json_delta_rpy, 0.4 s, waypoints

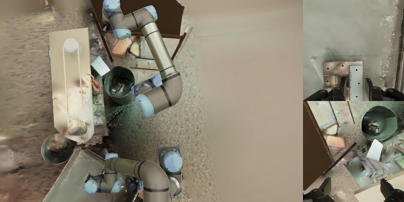R 286 -584 886, 24 -16 -96, 53 85 -1, 88. L 481 323 504, -1 0 -100, -50 -87 0, 37. Camera 112 84 2060, -2 -16 -99, -99 13 0

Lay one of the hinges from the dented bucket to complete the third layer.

{"right": {"position": {"x": -96.6, "y": -81.8, "z": -4.0}, "rotation": {"roll": 2.2, "pitch": 3.6, "yaw": -12.6}}, "left": {"position": {"x": -33.0, "y": -44.5, "z": 65.7}, "rotation": {"roll": 0.0, "pitch": -0.4, "yaw": 12.5}}}
